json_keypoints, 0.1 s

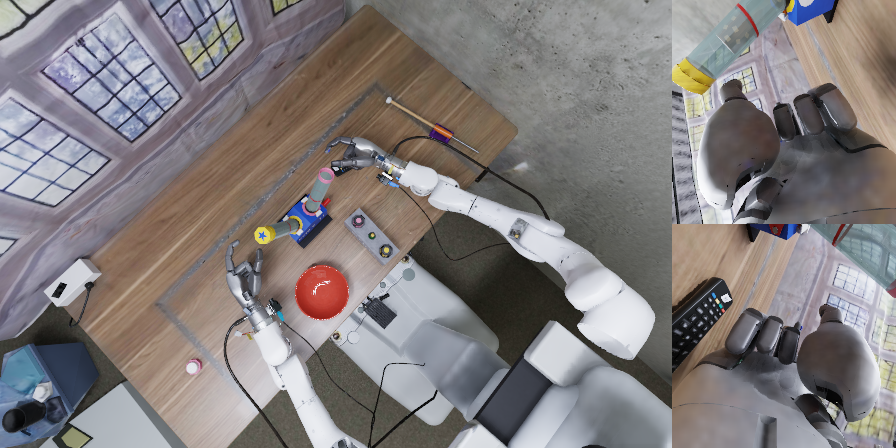R 652 -185 149, 43 90 5, -83 37 41, 39, tips -50 -137 237, -48 -188 237, -17 -140 135, 2 -140 134, 18 -144 125. L 633 166 164, 35 -94 2, 86 31 -41, 69, tips -68 126 230, -69 208 229, -28 144 137, -6 147 132, 11 152 128. Camera 395 82 1123, 11 -13 -98, -74 -68 0
{"right": {"points": [600.6, -293.1, 142.7, 676.1, -195.6, 136.9, 627.2, -173.9, 160.8], "thumb": [-49.7, -137.4, 236.8], "index": [-47.7, -187.9, 237.0], "middle": [-16.7, -140.0, 135.4], "ring": [2.3, -140.3, 134.5], "little": [17.9, -144.5, 124.8]}, "left": {"points": [591.1, 277.9, 161.0, 671.0, 179.2, 145.7, 595.1, 151.8, 182.1], "thumb": [-68.4, 126.5, 229.8], "index": [-68.7, 208.1, 229.1], "middle": [-27.5, 143.7, 136.6], "ring": [-6.1, 147.5, 132.2], "little": [11.2, 151.8, 127.9]}}

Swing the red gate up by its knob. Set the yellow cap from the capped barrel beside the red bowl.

{"right": {"points": [601.9, -289.7, 146.3, 657.1, -183.3, 132.9, 635.7, -174.0, 141.3], "thumb": [-40.1, -153.6, 230.9], "index": [-40.1, -166.9, 230.2]}, "left": {"points": [577.4, 278.0, 190.9, 651.1, 176.3, 165.1, 570.2, 150.0, 195.9], "thumb": [-68.4, 126.6, 229.8]}}
